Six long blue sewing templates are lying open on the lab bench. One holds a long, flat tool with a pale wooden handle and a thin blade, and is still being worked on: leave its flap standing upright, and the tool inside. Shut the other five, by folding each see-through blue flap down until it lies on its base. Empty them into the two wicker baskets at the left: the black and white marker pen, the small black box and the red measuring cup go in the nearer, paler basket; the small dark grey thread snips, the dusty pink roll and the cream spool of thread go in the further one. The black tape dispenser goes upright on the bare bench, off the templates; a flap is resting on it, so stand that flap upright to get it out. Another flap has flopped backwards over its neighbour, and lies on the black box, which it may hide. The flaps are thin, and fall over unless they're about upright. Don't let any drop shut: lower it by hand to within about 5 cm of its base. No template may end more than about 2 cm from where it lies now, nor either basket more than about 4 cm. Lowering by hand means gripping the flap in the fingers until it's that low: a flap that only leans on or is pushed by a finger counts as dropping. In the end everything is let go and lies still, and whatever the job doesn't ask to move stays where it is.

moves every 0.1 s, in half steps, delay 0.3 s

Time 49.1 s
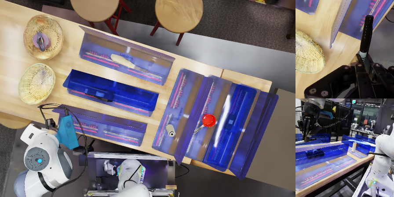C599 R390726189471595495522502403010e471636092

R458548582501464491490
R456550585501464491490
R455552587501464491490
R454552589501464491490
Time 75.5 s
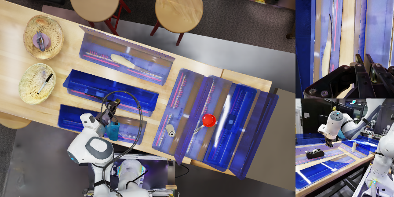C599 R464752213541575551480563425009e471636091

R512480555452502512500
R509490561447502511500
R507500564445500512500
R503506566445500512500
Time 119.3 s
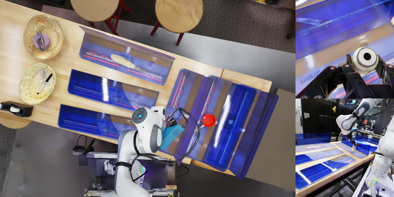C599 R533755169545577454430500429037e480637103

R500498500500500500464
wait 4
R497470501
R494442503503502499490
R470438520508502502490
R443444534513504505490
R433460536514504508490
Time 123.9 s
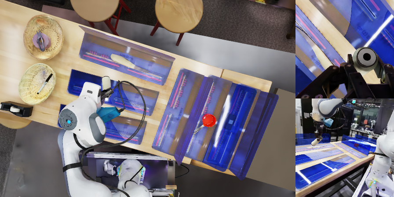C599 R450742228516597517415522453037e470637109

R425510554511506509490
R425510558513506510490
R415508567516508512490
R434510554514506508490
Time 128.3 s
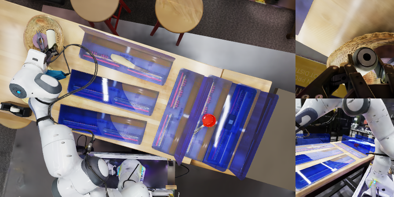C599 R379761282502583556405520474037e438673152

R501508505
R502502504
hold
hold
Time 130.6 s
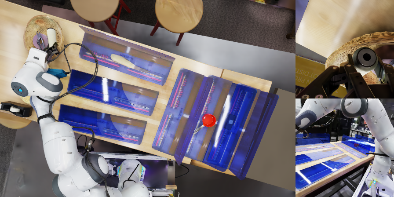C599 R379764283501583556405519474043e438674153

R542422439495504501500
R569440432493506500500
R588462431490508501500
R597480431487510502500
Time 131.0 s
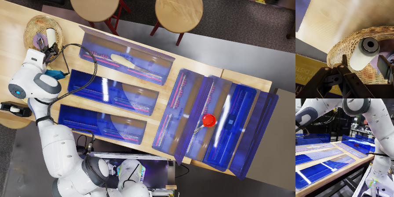C599 R380756281501582557405518475053e440669150

R573490445489508503500
R569492448490506506500
R569492448492506507500
R578490445491508508500
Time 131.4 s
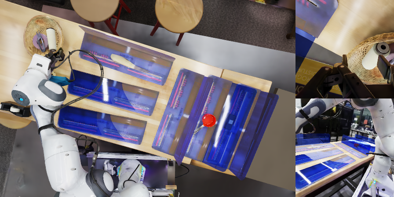C599 R392751274504584554404518478053e446660144

R563490455492506509500
R565486455492504509500
R568486454492504509500
R576486452492506509500
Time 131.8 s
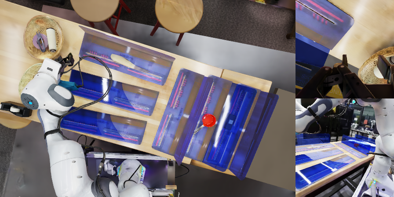C599 R403751268505586550403517481053e451654139

R561486461492504509500
R564484461494504510500
R566484457494504510500
R577484454494506510500
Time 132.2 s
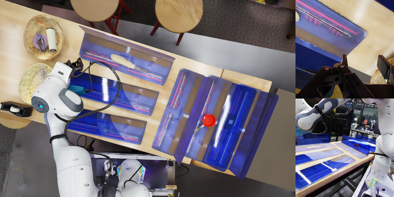C599 R414750263506588547402515484053e456649134

R560486463495506509500
R563484462495506509495
R564484461494506510495
R575484458494506510500
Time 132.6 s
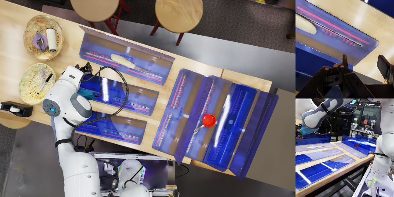C599 R426749257506590543402512487053e461645129

R563484467495504509500
R567482464495506509500
R569480464495506509500
R579482460494508510500
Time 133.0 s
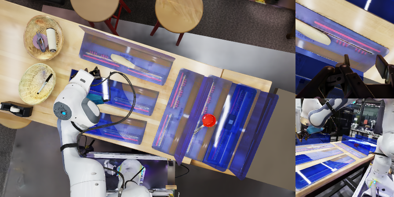C599 R436748251505592540401510490048e464642123

R566482466495506509500
R569482464493506508500
R570482462493506508500
R580480458492508509500
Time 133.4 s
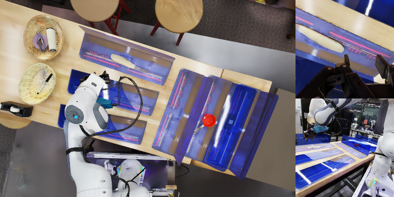C599 R445747247504592538401508492048e467640119

R564482465493508508500
R568480463493508508500
R569480461493508508500
R580480458492508509500
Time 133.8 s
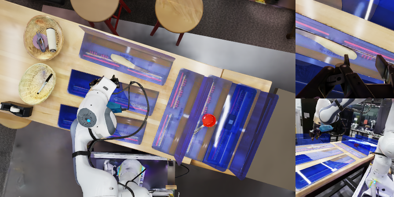C599 R456746242504594535400506495048e470639114

R563480467495506509500
R566480466495506509500
R568480463494506510500
R577480459492508509500
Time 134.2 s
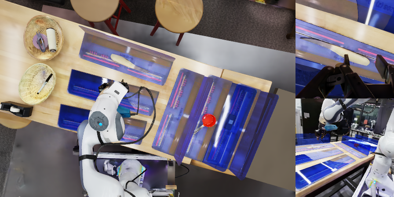C599 R467745237504595532400505499048e472637109

R562480469494506510500
R565480468495506509500
R566480466494506510500
R577480463494508510500
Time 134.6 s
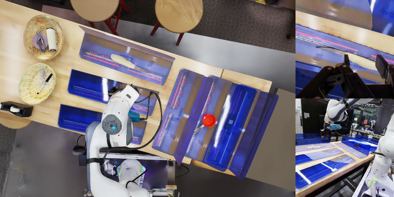C599 R478744231504596528400503502048e475637105

R561480470495506509500
R564478470497508510500
R565478468496508511500
R576478465494508510500
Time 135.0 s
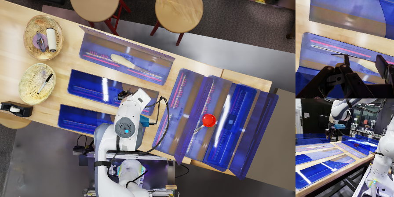C599 R489743226504597524400502505048e476636101

R560480472496506511500
R562480473497506510500
R564480472496506511500
R575478469496508511500
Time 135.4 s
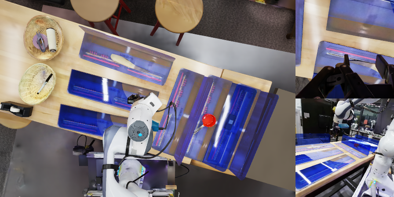C599 R499742221503598521400501509048e478636098

R561478478497506510500
R565474480497506510500
R567474481497508510500
R578472476496508511500
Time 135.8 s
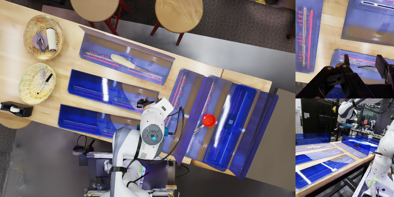C599 R510742215502598517401499512048e479636096

R565474484498506511500
R569474484498506511500
R571474485497508510500
R581474480497508510500
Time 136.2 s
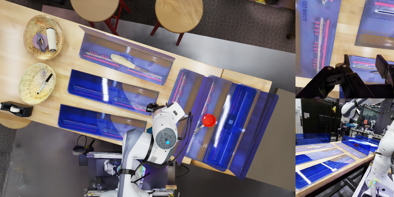C599 R521741209500599514401498516048e481636094

R566476490498508508500
R571478488498508508500
R576480488495508509500
R588480484495508509500
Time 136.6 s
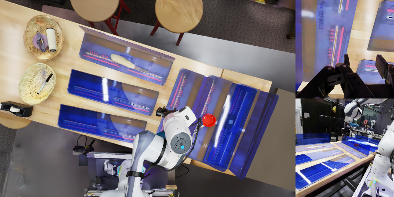C599 R530739204499599512402497519048e481636094

R575482495495506509500
R579482495496506507500
R582484494495508509500
R592482488495508509500
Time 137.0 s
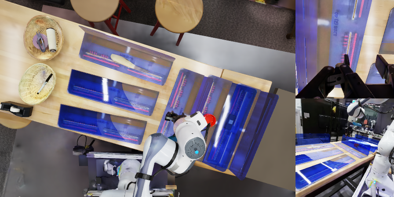C599 R541738198497600508403495523048e483636095

R577484494496508507500
R582488494496508507500
R581490496496508507500
R581492496496506507500
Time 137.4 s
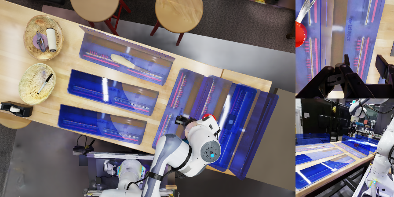C599 R550737193495600506404494526048e484637098

R572506500497506505500
R559516506498504503500
R544520512
R531522518
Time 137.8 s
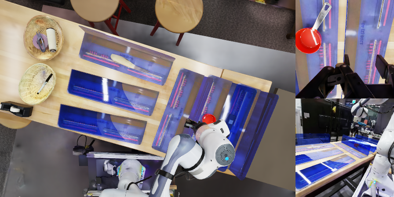C599 R559737189493600503405493530048e485637102

R524518523
R522514526
R522512526506502501500
R522514526507502500500
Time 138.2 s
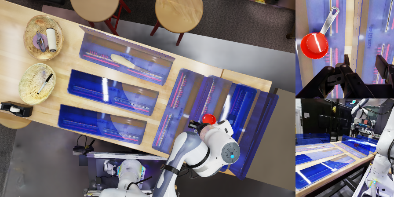C599 R562741187492600500405492530048e486638106

R522514526507502500500
R522516526507502500500
R520512525507502500500
R519506523507502500500
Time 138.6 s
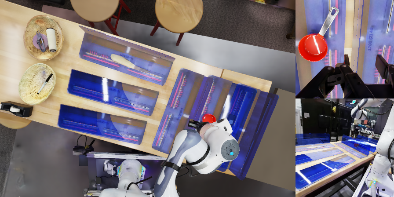C599 R562744187492600499405492530048e487638108

R519500523508502498500
R519498523508502498500
R519496523510502499500
R518496522507502500500
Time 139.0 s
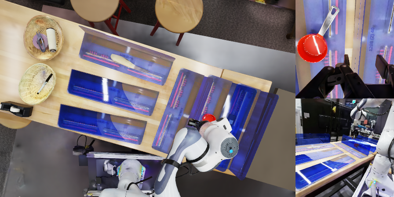C599 R562746188491600499405492530048e487639109

R516498516507502500500
R514498512
R510498510
R505496507
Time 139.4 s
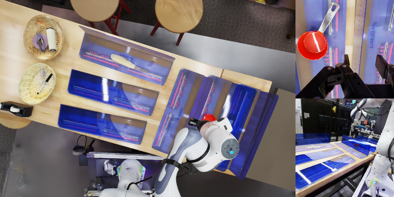C599 R563746189492600502405491531048e487639110

R502498504
hold
hold
hold
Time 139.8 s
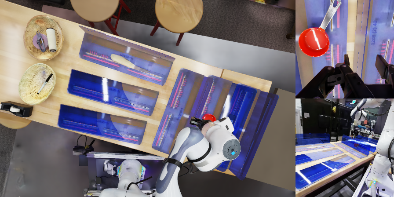C599 R565745190492600503405492531048e487639111

hold
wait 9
R499498497499500502482
R501498498500500504482
R501498498501500503460
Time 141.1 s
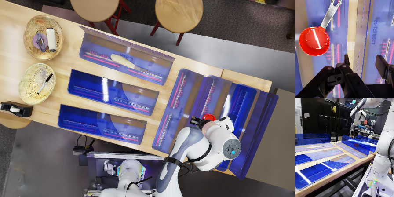C599 R565745191492600503405492531048e487639111

R504498500501500503465
R503498502500500500473
R503500502500500500483
R503500502500500500493
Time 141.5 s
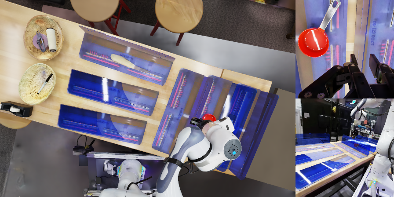C599 R564745190491600503405490531017e487639111

hold
hold
hold
hold
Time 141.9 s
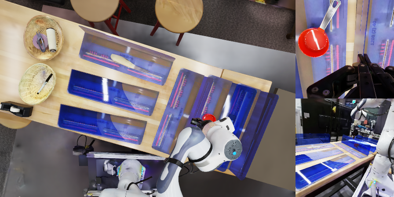C599 R564745190490599503405490531003e487639111

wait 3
R497500501498500496498
R495500501497500494498
R486500504495500485498
R477500508491500476498
R464500510489500463497
R452502512488502456497
R441506510490502453497
